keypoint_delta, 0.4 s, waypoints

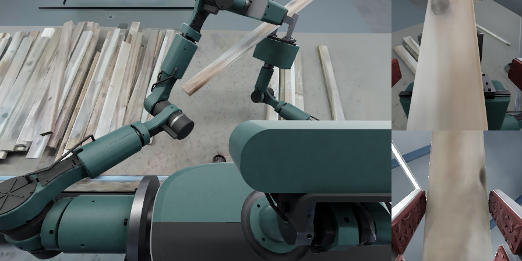R 295 360 592, 16 -87 47, -46 36 81, 49. L 251 345 567, 84 43 33, 48 -31 -82, 86. Camera 759, 0 89 45, 100 0 0

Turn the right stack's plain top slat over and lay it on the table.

R501503500476515538514484467 L502506497502497503492503506
